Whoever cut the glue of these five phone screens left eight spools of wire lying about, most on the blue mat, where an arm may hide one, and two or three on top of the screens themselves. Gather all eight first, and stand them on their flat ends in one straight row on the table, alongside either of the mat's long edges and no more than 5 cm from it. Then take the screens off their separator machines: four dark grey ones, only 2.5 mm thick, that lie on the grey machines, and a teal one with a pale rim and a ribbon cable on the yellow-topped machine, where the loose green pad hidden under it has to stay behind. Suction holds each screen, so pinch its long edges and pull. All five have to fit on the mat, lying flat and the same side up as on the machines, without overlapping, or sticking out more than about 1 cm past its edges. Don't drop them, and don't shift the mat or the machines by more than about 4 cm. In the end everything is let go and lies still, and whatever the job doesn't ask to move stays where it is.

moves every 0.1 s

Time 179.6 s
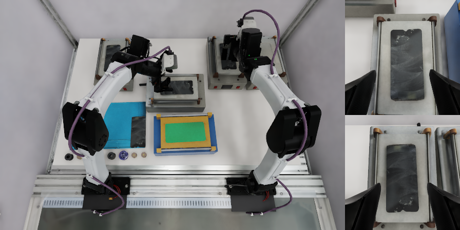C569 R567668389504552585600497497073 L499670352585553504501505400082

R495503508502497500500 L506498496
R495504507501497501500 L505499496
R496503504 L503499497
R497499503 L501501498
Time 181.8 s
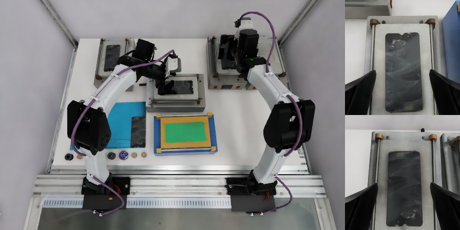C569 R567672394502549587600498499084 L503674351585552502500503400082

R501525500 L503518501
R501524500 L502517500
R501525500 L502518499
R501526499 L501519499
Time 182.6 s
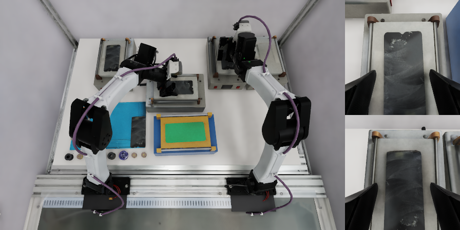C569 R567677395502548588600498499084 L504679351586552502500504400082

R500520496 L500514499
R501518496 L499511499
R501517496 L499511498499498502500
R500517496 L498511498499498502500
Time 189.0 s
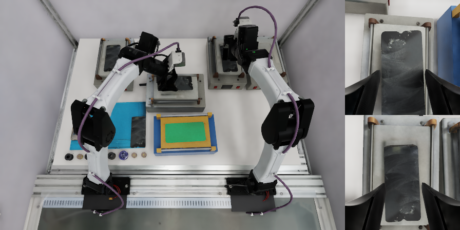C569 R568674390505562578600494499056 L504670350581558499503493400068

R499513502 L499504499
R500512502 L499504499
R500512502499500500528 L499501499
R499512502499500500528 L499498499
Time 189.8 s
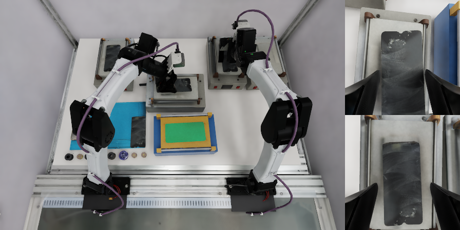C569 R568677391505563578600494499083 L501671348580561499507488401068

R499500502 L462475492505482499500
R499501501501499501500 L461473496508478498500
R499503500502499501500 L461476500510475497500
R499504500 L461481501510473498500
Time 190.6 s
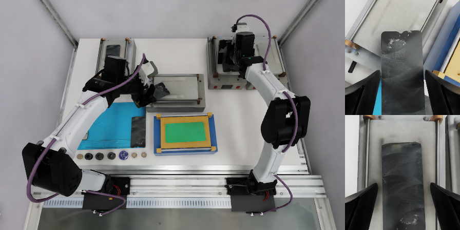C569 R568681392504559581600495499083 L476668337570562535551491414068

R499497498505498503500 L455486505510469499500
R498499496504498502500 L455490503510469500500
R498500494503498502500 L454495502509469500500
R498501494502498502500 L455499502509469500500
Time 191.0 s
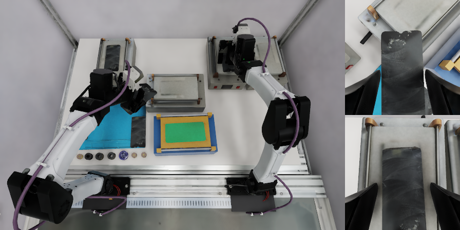C569 R568681393503553585600497499083 L464669333557562554572495431068

R498502493501498502500 L455504503509468500500
R499503492500497502500 L456508504509468501500
R499505492499497502500 L459512505509468501500
R499506492499498502500 L460513506510468501500
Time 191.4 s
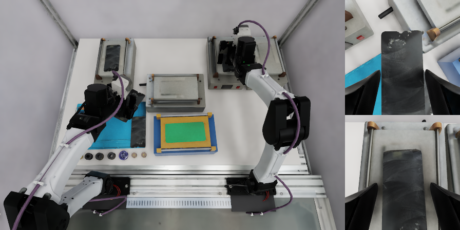C569 R568681394501549587600498499083 L453677329538563568588497453068

R499507491498498501500 L462515507510468501500
R499509491496498501500 L463515508511468502500
R499510490495498501500 L467512510511470502500
R499511490494498501500 L470511510512472502500
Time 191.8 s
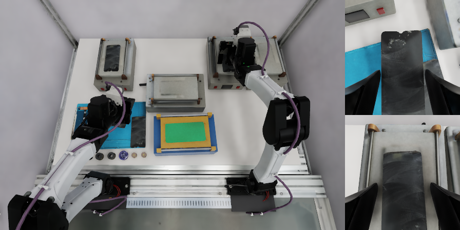C569 R568681394501547588600498500083 L443687327516564575597501478068

R499512490494499501500 L475509510512477501500
R499513490494499501500 L479509510512481500500
R499513490494499501500 L486500512511487500500
R499514490494498501500 L490500513510490500500
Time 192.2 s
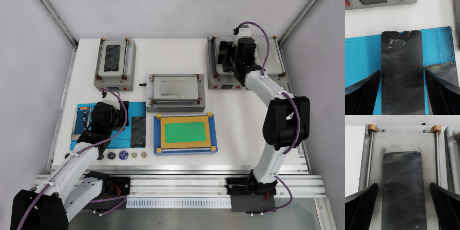C569 R568681394501546589600498500083 L438694326504562578600503493068

R498515490494498501500 L491500512510493500500
R498515490494498501500 L492502510509494500500
R499516489493499501500 L493503508508495500500
R499516489493499501500 L495499511508496500500
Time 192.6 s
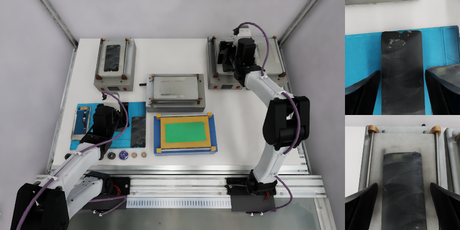C569 R568681395501545589600498500083 L437698326502561579600504495068

R499517489493498501500 L496498511508497500500
R499517489493498501500 L496497511508497500500
R499517489492498501500 L496498510507497500500
R499518489492499501500 L496498510507497500500
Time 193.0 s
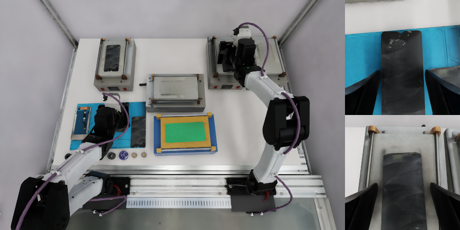C569 R568681395501545589600498500083 L437700326502561579600503495068

R499518489492499501500 L496499509507497500500
R500518489492499501500 L495497508507497500500
R500518489492499501500 L495494509507497500500
R499517489492499501500 L496491510507497500500
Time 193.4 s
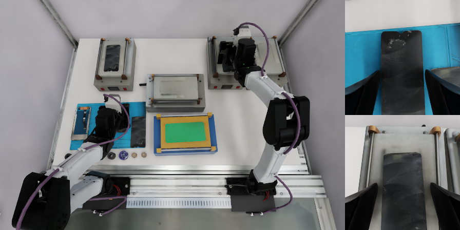C569 R568680395501545589600498500083 L437702326502560580600503495068

R499517490492499500500 L496490510507497500500
R500517490493500500500 L495491508506497500500
R500516491493500500500 L495491508506497500500
R500515491493500500500 L495492507506497500500
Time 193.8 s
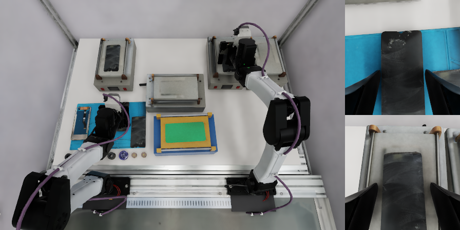C569 R568680394500545589600498501083 L437701328501558581600503496068

R500516491493500500500 L496494505504498500500
R500516491494500500500 L497496503503498500500
R500516492494501500500 L499498502
R500516492494501500500
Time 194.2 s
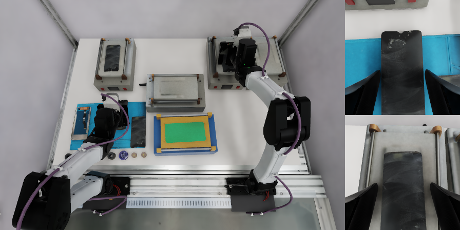C569 R568681394500545589600498501083 L436700329499555583600503499068

R500515492494501500500
R500515493494501500500 L501501498
R500515493494501500500 L501502498
R500515493494501500500 L501501498
R500515493494501500500
R500515493494501500500
R500515493494501500500
R500515493494501500494 L501501499
R500516493494501500494 L501502500
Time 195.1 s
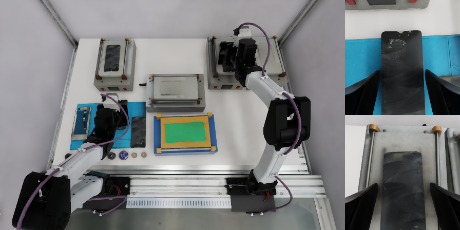C569 R568681394500545589600498501081 L436700329499555583600503499068

R499516493494501500488 L501503500
R498516493494500500488 L501504500
R497516493494500500488 L502506501498500500500
R499516493494501500488 L502508502
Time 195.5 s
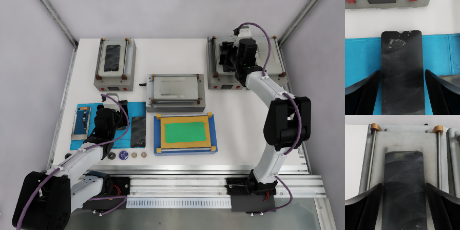C569 R567680394498546589600499502068 L436701328499556583600503499068

R500515493494502500488 L502510503
R500515494494502500494 L501508505499499500500
R500513494494502500494 L501506505
R500510494494501500494 L501505505
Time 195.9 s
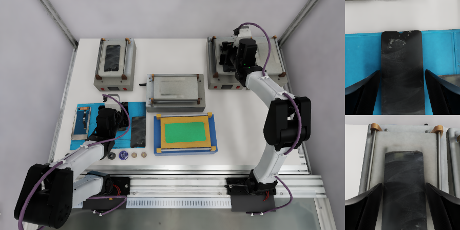C569 R567680394498546589600499502068 L436704328498559581600504500068

R500502495494501500504 L501504505
R500496496494502500500 L501504505
R500487497495502500500 L501505503
R501479499496502500500 L501504503
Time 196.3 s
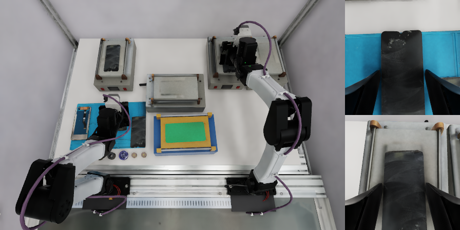C569 R567681393499550587600499502068 L436705329498558582600503500068

R500472502 L501503502
R500466504 L501503502
R500465506503501500500 L501502501
R500461507505501500500 L501502501
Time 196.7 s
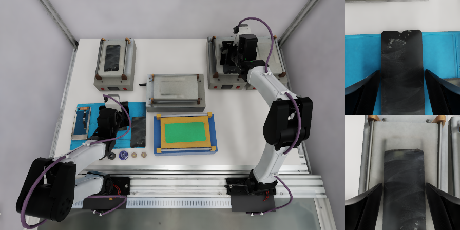C569 R568681391499557582600499502068 L436706329498557582600503500068

R500457510507501500500 L501502501
R500454511508501500500 L501502501
R499452513510501500500
R499449514511501500500
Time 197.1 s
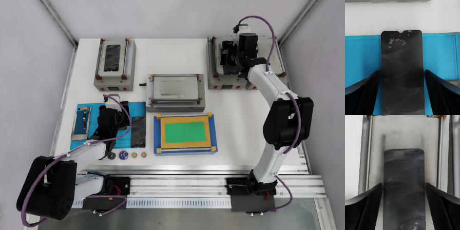C569 R568681390499560580600499502068 L436706330498557582600503501068

R499446516513501500500
R499443517513501500500
R499442518514501500500
R499442519515501500500
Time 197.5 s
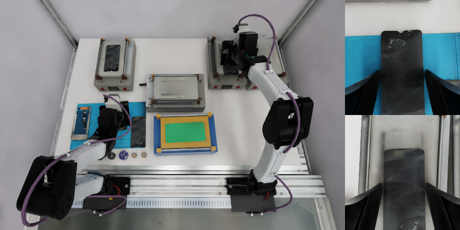C569 R568681390499563578600499502068 L436706330497557582600504501068

R499442519516501501500
R498442519517501501500
R498443519517501501500
R499443519517501500500
R499442519517501500500
R498442519517501500500
R499442519517501500500
R498442519517501500500
R499442519517501501500
R499442519517501501500
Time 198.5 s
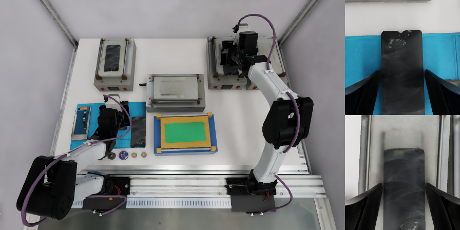C569 R568681389499563577600499502068 L436706330497557582600504501068

R499443519517501501500
R498443519517501500500
R500500500500500500500 L500500500
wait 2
R500497501
R501497501
R500490503503500500500
R500483505504500500500
R500474507507500500500
R500466509509501500500
R500457512511501500500
R500449514513500500500
R499440516516500500500
R499432519518500500500
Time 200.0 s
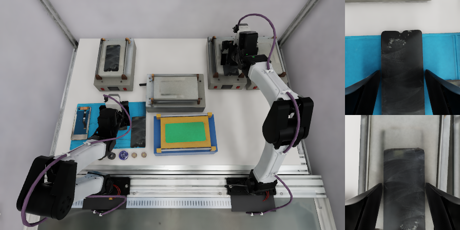C569 R568681389499564577600499502068 L436706330497557582600504501068

R499424521520500500500
R499427521521500500500
R499424524523501501500
R499430523522501501500
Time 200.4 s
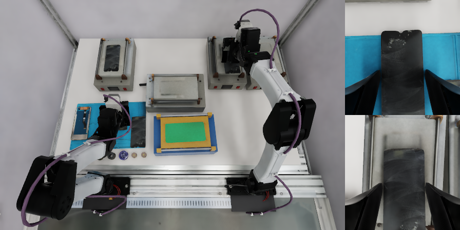C569 R568676389499564577600499502068 L436706330497557582600504501068

R499426525524501500500
R499430524523501500500
R499426525524501500500
R500427524524501500500
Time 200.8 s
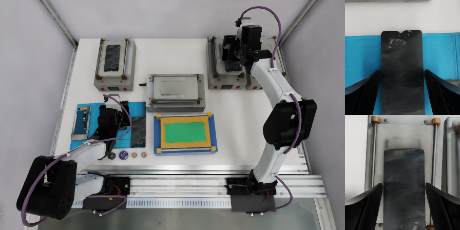C569 R568673390499562579600499502068 L436706330497557582600504501068

R500429523523501500500
R500428523524501500500
R500430523524501500500
R500431522523501500500
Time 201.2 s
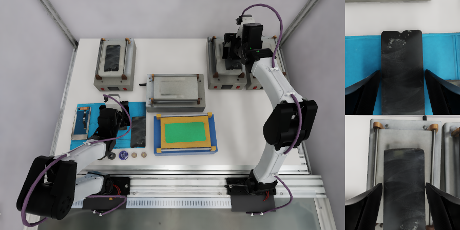C569 R568671391499561580600499502068 L436706330497557582600504501068

R500426523525501500500
R500426524525501500500
R500427523524501500500
R500429522524501500500
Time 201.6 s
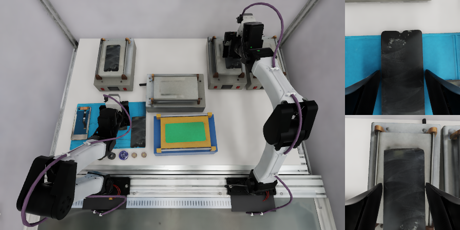C569 R567669392499559581600499502068 L436706330497557582600504501068

R500432521523501500500
R500435520522501500500
R500435520522501500500
R500438519521501500500
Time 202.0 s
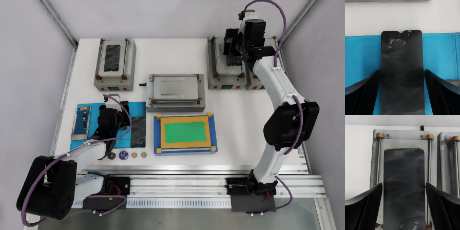C569 R568663393500555583600499501068 L436706330497557582600504501068

R500448517519500500500
R499466515514500500500
R499486512509500500500
R498500510504500500500
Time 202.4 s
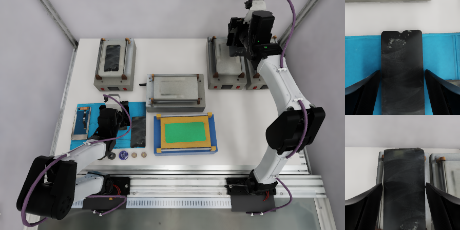C569 R568651396500543590600499500068 L436706330497557582600504501068

R499506507
R499509505
R500511503
R499513502
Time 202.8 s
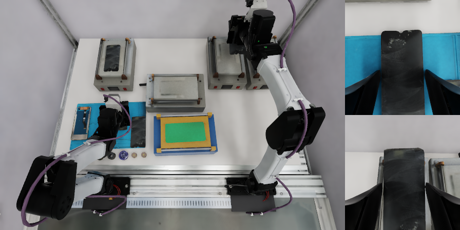C569 R568649397500540592600499500068 L436706330497557582600504501068

R500514501
R499514501
R500512500
R499508500
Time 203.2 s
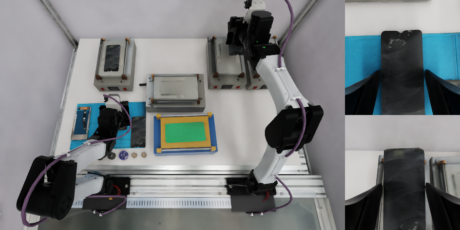C569 R568652398500541591600499500068 L436706330497557582600504501068

R500504499
R500502498
R500502498
R499502498
R499502498
R500501499
R500501499
R500501499
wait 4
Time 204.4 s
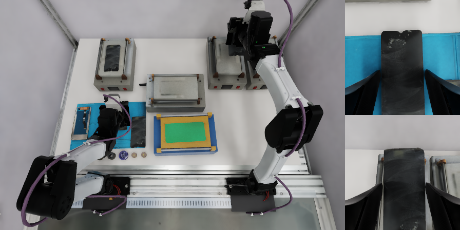C569 R568652397500542591600499500068 L436706330497557582600504501068

hold
hold
hold
R497500498 L499500500501500500514
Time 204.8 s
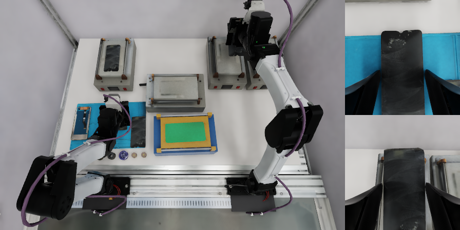C569 R568652397500542591600499500068 L436706330497557582600504501068

R494500496 L499499500501500500506
R484501489500499500500
R475499483
R464494477503497500500 L500497500502500500500
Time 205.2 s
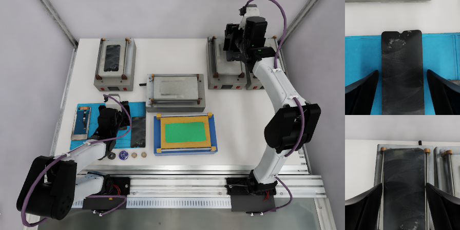C569 R565661394500549587600497502068 L436706330497557582600504501074

R457481474506495501500 L500494500504500500500
R458469474509494502500 L500483501506500500500
R461462476510494503500 L499472502508500500500
R462466477509493503500 L498460509507500500500
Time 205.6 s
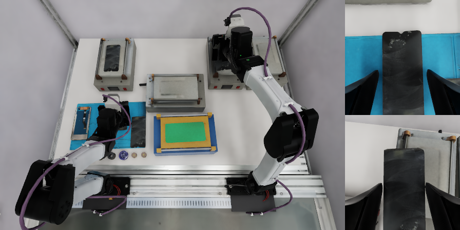C569 R552662385493550586599497510068 L436703329498555583600503501074

R461473476507491503500 L498454517505500500500
R460479475506489502500 L497454528
R459481474505487502500 L496455535501500500500
R457480474505486503500 L492461536499500500500
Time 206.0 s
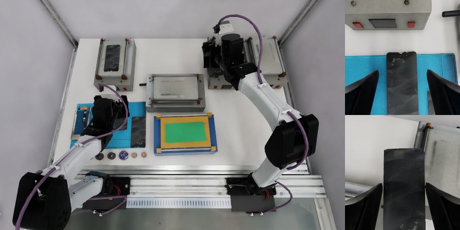C569 R541663378485551584598497520068 L436690337498553585600503501074

R456477474506485503500 L491466536498500500500
R455477473506484503500 L491469536498500499500
R455479473505484502500 L492468537
R455479473505484502500 L492468539
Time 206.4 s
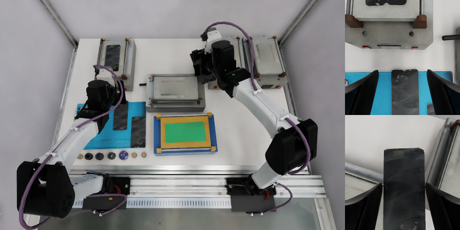C569 R529663370473552581594498533068 L434682348498557582600501502074

R455481472505484502500 L492468541
R456483470504483502500 L492470543503501499500
R457483470504483502500 L491471544504501499500
R457482471504483502500 L490474544505501499500
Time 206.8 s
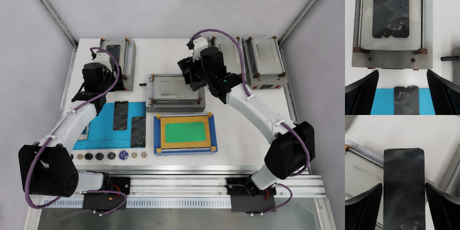C569 R516665362461553575588499547068 L432677361499558582600500501074

R457483471504484502500 L490475544505501499500
R457484469504484501500 L491478543505501499500
R457486468503483501500 L492478542505501499500
R458487468503483501500 L492481539505500500500
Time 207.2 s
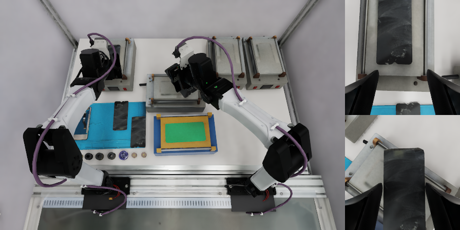C569 R504665354450553569581499559068 L431674373500558582600499501074

R459488469502483501500 L492482537506500500500
R459490469501484500500 L491483534506500500500
R458491469501484500500 L490483533506500500500
R456491470501483500500 L490482531506500500500
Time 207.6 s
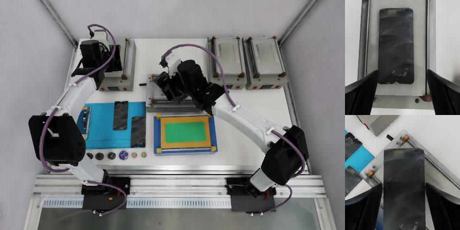C569 R493665345442554560571499570068 L430674382500557582600498501074

R454492472501483500500 L491482529506500500500
R454496473501483500500 L492482525505500500500
R455500472500484499500 L492483523505500500500
R456502471500483499500 L492483517505500501500
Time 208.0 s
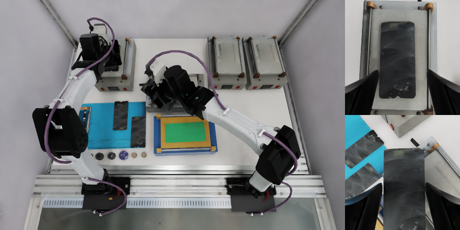C569 R480665337434555551560498580068 L429674388500557582600498501074

R455500471500483499500 L493484512505500501500
R455498471500483500500 L493484508505500501500
R455498470500483500500 L494483508506500501500
R456500469500483499500 L494482509506500500500
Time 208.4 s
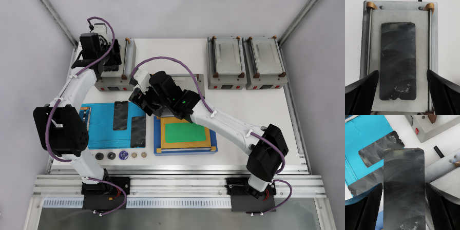C569 R468667329428557540548499588068 L429674388500558582600498501074

R456502469500483499500 L494482509506500500500
R457505469500483499500 L494483508506500500500
R458508469500483499500 L496487506505500500500
R460511470500483499500 L499492504504500500500
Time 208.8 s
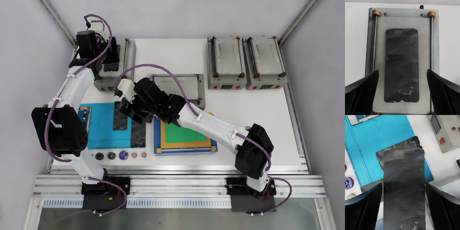C569 R456670321424559529534499594068 L427671390500555583600498501074

R460513470500483499500 L501494503
R460515470500482499500 L501495502
R461517470500482499500 L501497500
R462519470500482499500 L501498499
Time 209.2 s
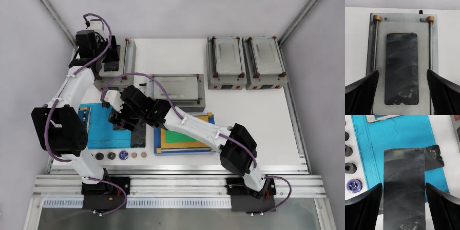C569 R445677314422561517521499598068 L427670391500553585600498501074

R464520471500483499500
R466520472500485500500 L501500498
R467519473500486500500 L501500498
R469517474500488501500 L501500498
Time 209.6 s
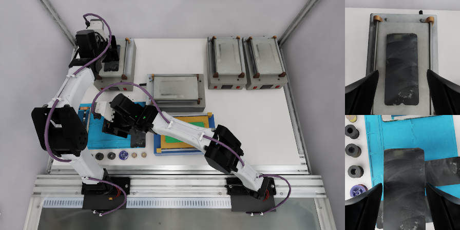C569 R436686308422563507509499600068 L427670391500553585600498501074

R470515475501490501500 L501500498
R473514476501492501500 L501500498
R474513478501493502500 L501500498
R480506484501494502500 L501500498
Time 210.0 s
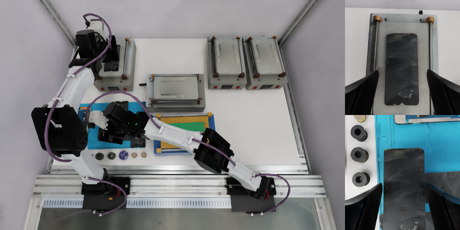C569 R430693302423564502502499600068 L427670391500553585600498501074

R481506487501496503500 L501500498
R482503490501497503500 L501500498
R483501491501497504500
R482502491501497504500
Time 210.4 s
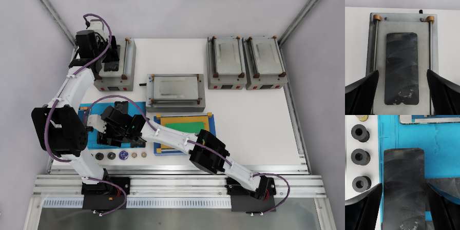C569 R428697300424564501501500600068 L427670391500553585600498501074

R484502491501498504500
R484500492501498504500
R485498493501499504500
R486498494501499504500 L500502499
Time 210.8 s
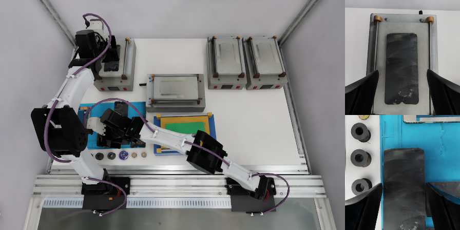C569 R426700299424565500500500600068 L427670391500553585600498501074

R487499495502499504500 L499502500
R488500496502499504500 L499502500
R489499496501499504500
R490499496501499503500
